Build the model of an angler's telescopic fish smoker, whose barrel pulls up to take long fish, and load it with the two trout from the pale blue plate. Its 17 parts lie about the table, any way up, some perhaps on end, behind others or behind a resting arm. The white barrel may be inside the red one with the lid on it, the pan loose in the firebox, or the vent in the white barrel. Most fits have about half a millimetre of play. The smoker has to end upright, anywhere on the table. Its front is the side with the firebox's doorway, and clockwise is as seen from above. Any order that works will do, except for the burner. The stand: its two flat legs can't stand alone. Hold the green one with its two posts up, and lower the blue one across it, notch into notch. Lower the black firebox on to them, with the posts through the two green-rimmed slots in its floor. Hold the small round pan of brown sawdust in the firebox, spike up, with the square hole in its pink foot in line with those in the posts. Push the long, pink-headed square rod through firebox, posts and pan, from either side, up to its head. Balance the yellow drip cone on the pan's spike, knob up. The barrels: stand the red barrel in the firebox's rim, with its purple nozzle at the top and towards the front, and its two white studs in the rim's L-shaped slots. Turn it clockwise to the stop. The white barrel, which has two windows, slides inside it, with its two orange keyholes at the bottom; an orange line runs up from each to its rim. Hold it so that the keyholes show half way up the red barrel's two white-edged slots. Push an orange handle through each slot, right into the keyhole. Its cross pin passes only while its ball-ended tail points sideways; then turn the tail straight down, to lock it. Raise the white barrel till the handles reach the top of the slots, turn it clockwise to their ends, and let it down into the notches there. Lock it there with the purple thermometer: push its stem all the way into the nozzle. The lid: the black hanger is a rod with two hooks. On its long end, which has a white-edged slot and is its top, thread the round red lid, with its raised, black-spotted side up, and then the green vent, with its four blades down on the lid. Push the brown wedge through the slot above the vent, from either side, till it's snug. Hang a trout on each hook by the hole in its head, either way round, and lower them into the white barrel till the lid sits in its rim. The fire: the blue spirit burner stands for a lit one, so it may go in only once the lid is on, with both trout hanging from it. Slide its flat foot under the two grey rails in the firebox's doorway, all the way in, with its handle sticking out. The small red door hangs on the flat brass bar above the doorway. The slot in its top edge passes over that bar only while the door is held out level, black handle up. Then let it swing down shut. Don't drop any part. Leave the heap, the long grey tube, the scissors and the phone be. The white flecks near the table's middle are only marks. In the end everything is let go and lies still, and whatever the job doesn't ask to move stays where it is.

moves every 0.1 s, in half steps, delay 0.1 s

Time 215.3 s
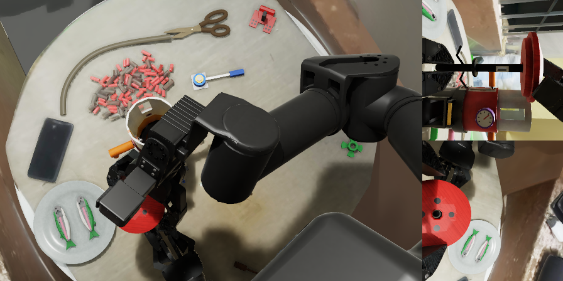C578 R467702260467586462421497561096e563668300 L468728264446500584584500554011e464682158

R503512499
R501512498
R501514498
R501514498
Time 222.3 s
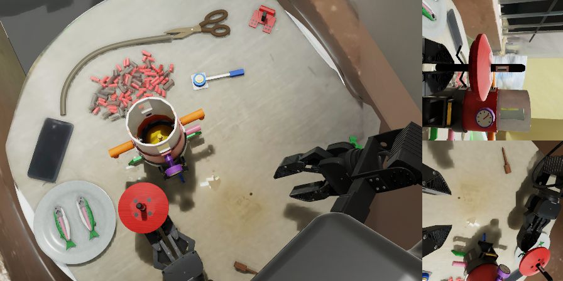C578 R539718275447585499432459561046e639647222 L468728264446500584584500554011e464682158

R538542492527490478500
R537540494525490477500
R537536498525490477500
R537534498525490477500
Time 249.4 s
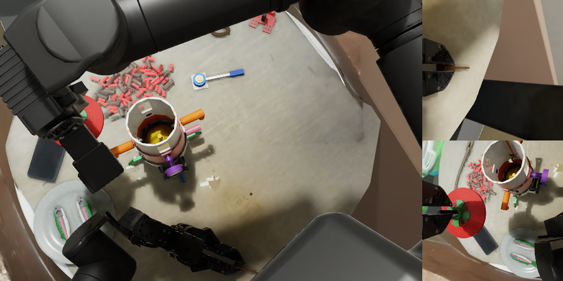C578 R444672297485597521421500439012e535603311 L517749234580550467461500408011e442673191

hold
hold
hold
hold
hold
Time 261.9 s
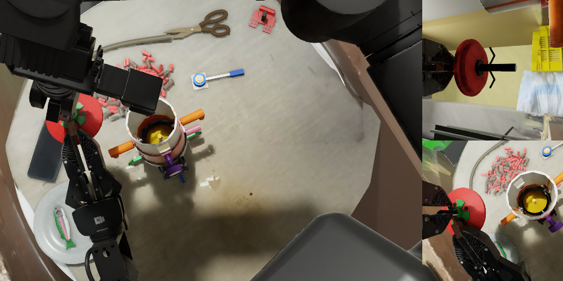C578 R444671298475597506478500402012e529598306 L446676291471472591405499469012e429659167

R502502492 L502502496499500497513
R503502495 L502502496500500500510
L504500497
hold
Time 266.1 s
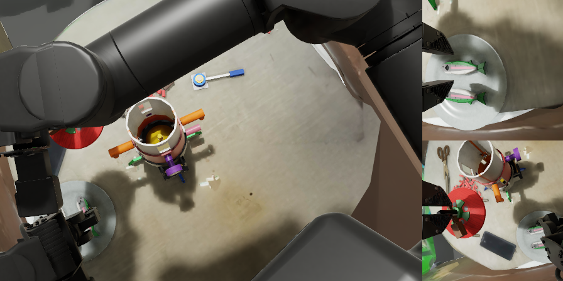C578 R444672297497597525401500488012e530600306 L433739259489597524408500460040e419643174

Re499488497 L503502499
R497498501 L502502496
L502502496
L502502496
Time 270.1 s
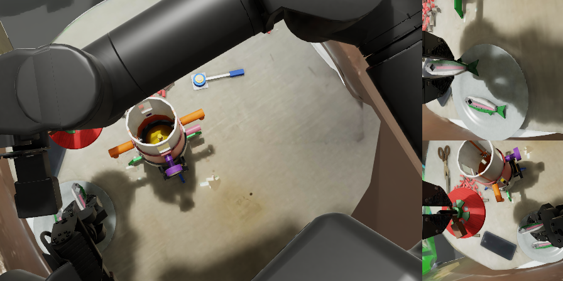C578 R444672297497597526401500488012e529599306 L436730269473584548411497454025e421645167

L535452524529494519490
L538454521528494516490
L540452522530496517490
L538452519530494517490
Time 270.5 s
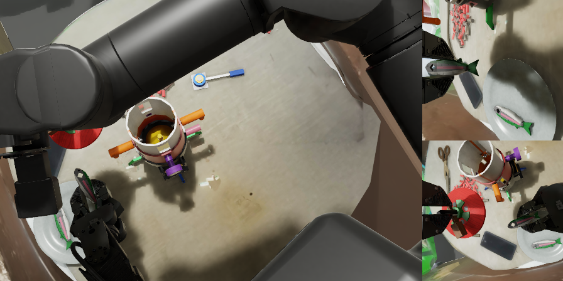C578 R444672297497597526401500488012e529599306 L441719274458566563414494449025e424650165

L541454516530494515490
L542456514530494515490
L539460511530494515490
L535464515531494513490
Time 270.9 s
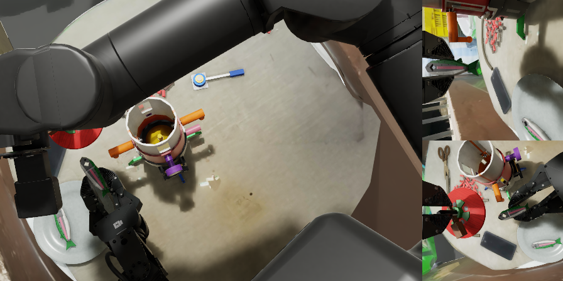C578 R444672297497597526401500488012e529599306 L448708279448542574417495444025e429658166

L529466514530492513490
L521468521529492514490e538546513
L513468527530494517490e539544515
L504476524524494514490
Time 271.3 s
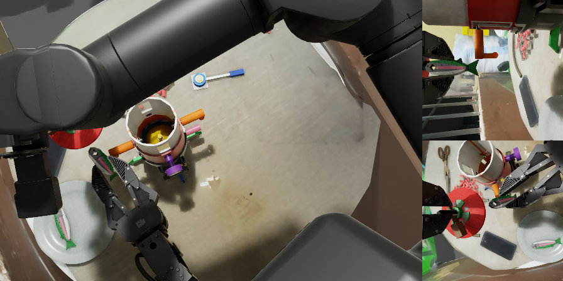C578 R444672297497597526401500488012e529599306 L452699284440516579420499440025e435666170

L499484520517496511490
L496492512509498504490
L496498503
hold
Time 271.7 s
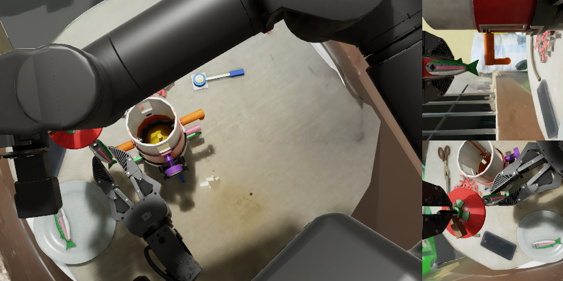C578 R444672297497597526401500488012e529599306 L452698286439509579421499439025e438669171

hold
L496498504503502499490
L492500507
L488502510
L487498512
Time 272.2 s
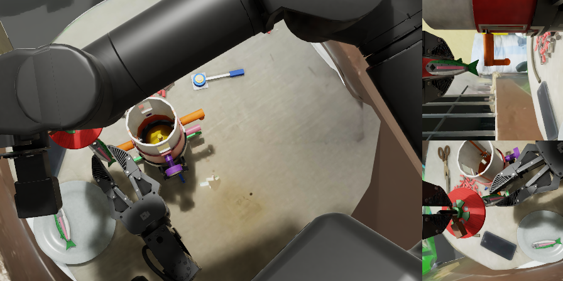C578 R444672297497597526401500488012e529599306 L451698287440509579420500440025e438669172

L493496510
L494500508504500500490
L493502510
L493504505
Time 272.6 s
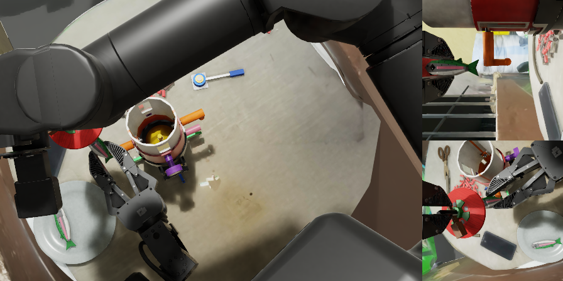C578 R444672297497597526401500488012e529599306 L450698289440508580420501440025e438669172

L495504506504500502490
L493504510
L495506506
L495502506506500505490
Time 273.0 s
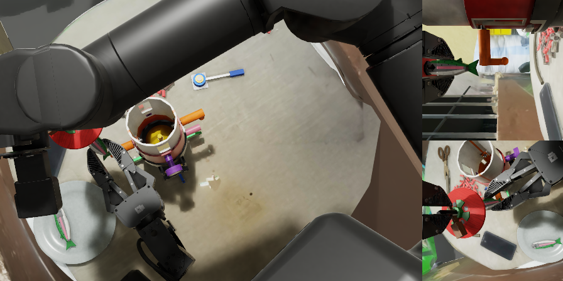C578 R444672297497597526401500488012e529599306 L449699290440505580420501440025e439671174

L494502508513500511490
L493510505516498513490
L495510506516500513490
L496512504516500513490
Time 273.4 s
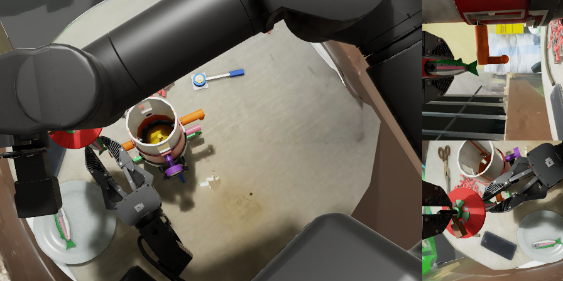C578 R444672297497597526401500488012e529599306 L448699292440489580420501440025e442673176

L496510504516500513490
L496508503510498507490
L496504500
hold
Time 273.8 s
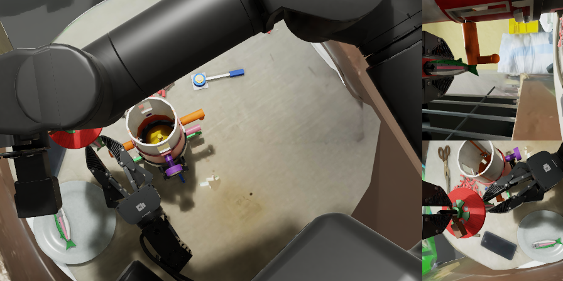C578 R444672297497597526401500488012e529599306 L447700293441482579420501440025e445676178

hold
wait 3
L500500500500500500516
L500500500500500500516
L500500500500500500513
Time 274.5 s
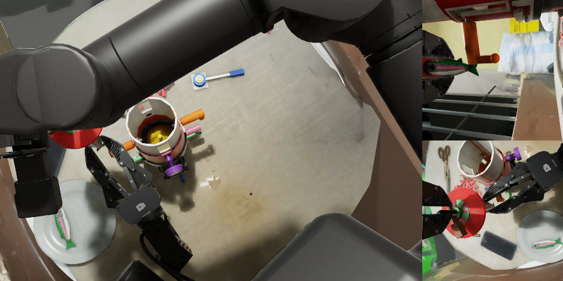C578 R444672297497597526401500488012e529599306 L447700292441482578420501440037e445676178

L500500500500500500505
hold
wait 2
L508504488
L519506476
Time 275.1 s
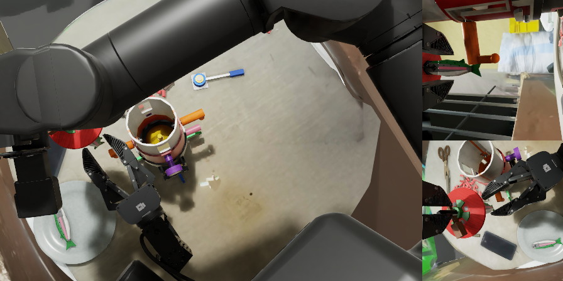C578 R444672297497597526401500488012e529599306 L448700291440481578420501439039e445675176

L525518459496506496500
L524528447494510490500
R500500500500494500490 L505542445488516483500
R500500500500488500490 L489550450483522476500
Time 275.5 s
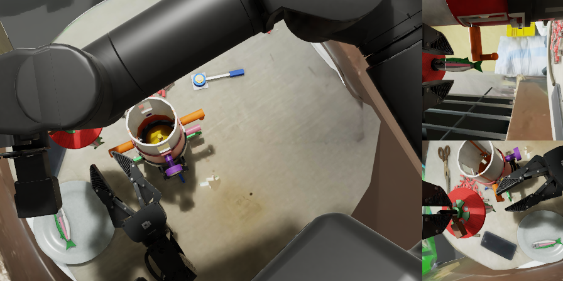C578 R444672296496597526401500484012e530599307 L450707282446492584416506447039e442671169

R500498504500476500490 L471548454479520476500
R501498507500468500490 L469544460474516476500
R500496509500466500490 L467536468471512477500
R499496511502464501490 L468532470470510480500
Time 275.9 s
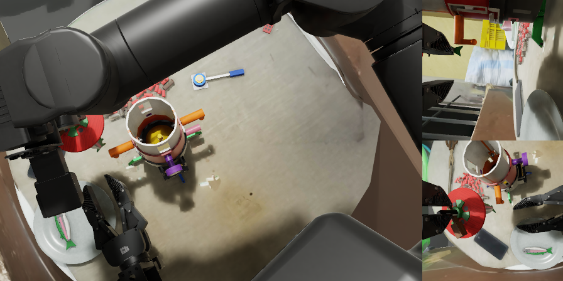C578 R444672296491597524408501460012e532599308 L444717274456518588412512454039e434661159

R499494511502464501490 L471528477469508482500
R502496510500464500490 L471526481466506483500
R499496511500464500490 L475520487465504485500
R499496511502462501490 L477518488467504486500
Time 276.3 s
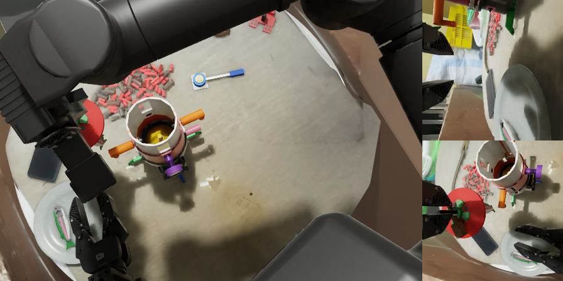C578 R444672296485597520421501439012e534599310 L438724269462543582412511454039e428650155

R499496511502462501490e505516507 L478514491467506486500
R499496511500464500490e502520505 L475514492466504487500
R499500506497466501490 L476510495468504488500
R497498505499464502490 L479510496468506488500
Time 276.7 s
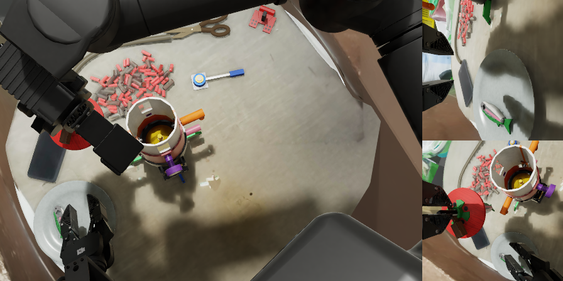C578 R444672297479597515445501417012e534601310 L434730265472570566412509454039e423642156

R498498504500462500490 L477512493465506489500
R497498505500462500490 L473512491467504490500
R497496505502464501490 L471512490466504492500
R498494504502464501490 L470516485464506491500
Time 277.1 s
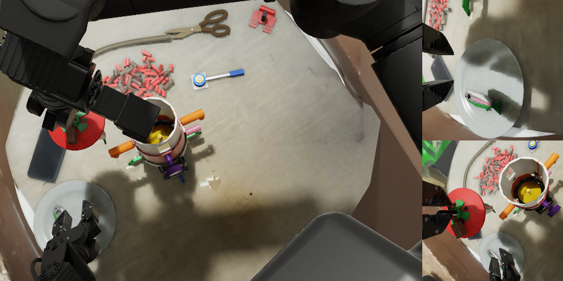C578 R444672297476597508471501404012e531601308 L431735261481587545411504455039e420638161

R497496501500466500490e477508484 L463512484470506492500
R496496503500474500490e480506486 L462510481476506495500
R496498498497480501490 L470510480479506496500
R496496498499488502490 L480506490488502496500
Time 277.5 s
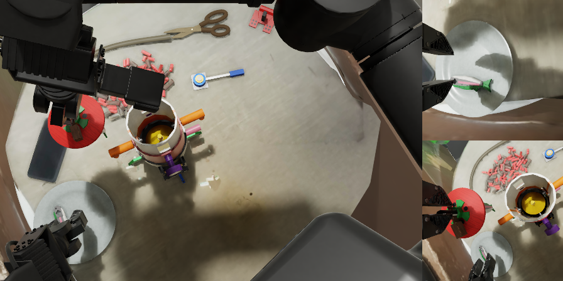C578 R444672297475597504489501401012e528601305 L425737257486594531409500458039e418638167

R498498499500490500490 L484504492492502498500
R499500502500488500490e496480491 L488504487492504498500
R498498499500488500490e499472493 L487504489495502497500
R500496509504490500490 L490504488495502497500
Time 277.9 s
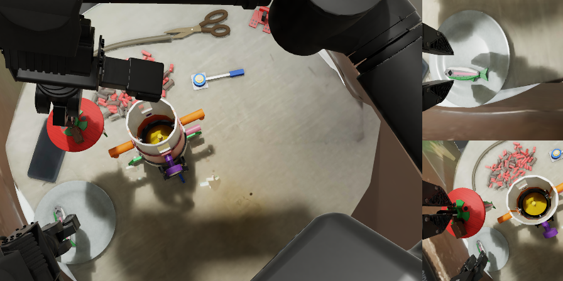C578 R444672297475597501497500400012e527600304 L422738255488596527409500459039e418637169

R499498506502492501490 L492504489494502499500
R499498502500492500490 L493504492494502499500
Re503474495 L496502494
R498498499500488500490e504468493
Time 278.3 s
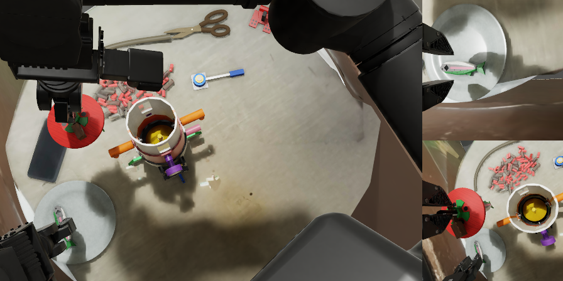C578 R444672296475597498502499400012e527597303 L420739253488597523408499460039e417637170

R501496512504478500490
R501496507502472501490
R499498497500468500490
R499496502502466501490e510470498
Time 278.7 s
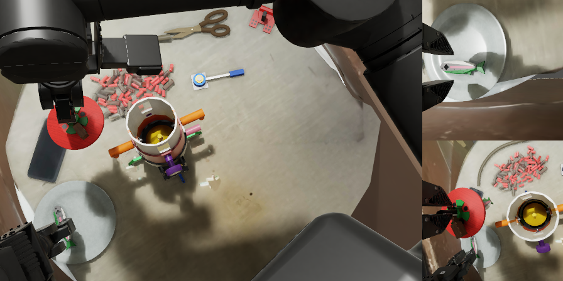C578 R444672296476597493525499403012e528592303 L421739253489597523408499460039e417637170

R502498505502464501490e513466497
R504498515504464500490
R504498515504464500490
R504500511503462499490
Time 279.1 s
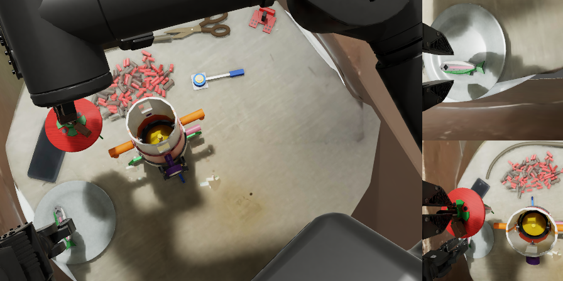C578 R443672296478597487551500414012e530589303 L421739253489597523408499460039e417637170

R504500511503462499490
R502500510502462501490
R503498508502462501490e511512514
R502500510502464501490e508518515
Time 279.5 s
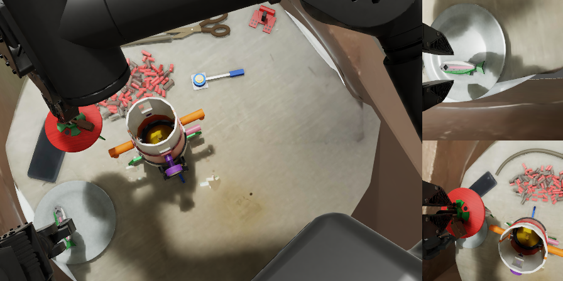C578 R444671297482597483571501430012e531588303 L421739253489597523408499460039e417637170

R500502500497464501490
R501502503500462500490
R501502512502462501490
R500502509500462500490
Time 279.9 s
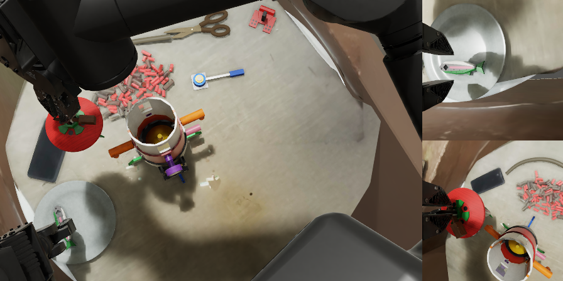C578 R444671296488597478589501454012e531591305 L421739253489597523408499460039e417637170

R501502507500464500490
R499502506500466500490e492530503
R498502504500466500490e488532501
R496502500497474501490
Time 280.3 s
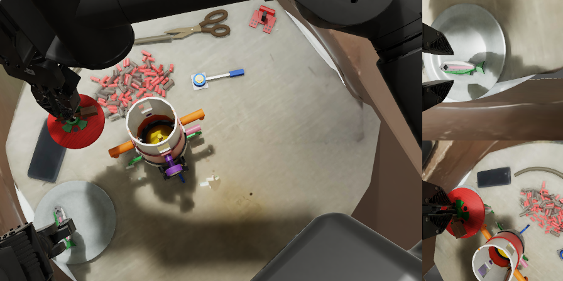C578 R444671297495597475598500481012e530595305 L421739253489597523408499460039e417637170

R497502501500484500490
R498500504502494501490
hold
hold
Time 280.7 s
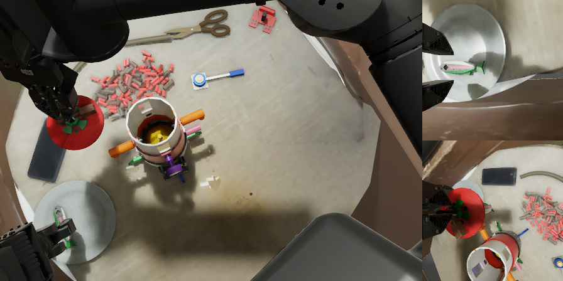C578 R444672297496597475599500486012e529597305 L421739253489597523408499460039e417637170

hold
hold
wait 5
L498518504
L496532507
